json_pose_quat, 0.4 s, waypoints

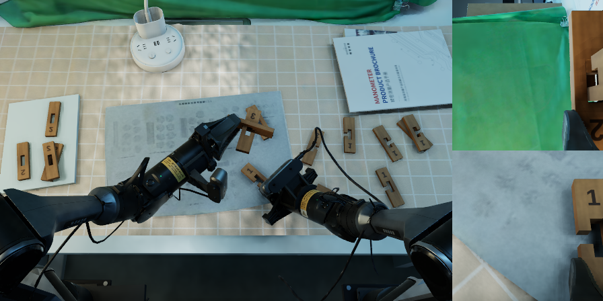R 241 -89 23, 46 52 -72, 74 -67 -2, 24. L 307 -6 187, 69 -72 -6, -5 4 -100, 24. Camera -21 -4 855, 38 1 -92, 2 -100 0
{"right": {"position": [0.241, -0.089, 0.023], "rotation": [0.160, -0.850, -0.371, -0.338], "gripper": 0.024}, "left": {"position": [0.307, -0.006, 0.187], "rotation": [0.252, -0.272, 0.674, -0.639], "gripper": 0.024}}

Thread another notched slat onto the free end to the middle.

{"right": {"position": [0.244, -0.095, 0.072], "rotation": [0.198, -0.900, -0.204, -0.330], "gripper": 0.000}, "left": {"gripper": 0.000}}
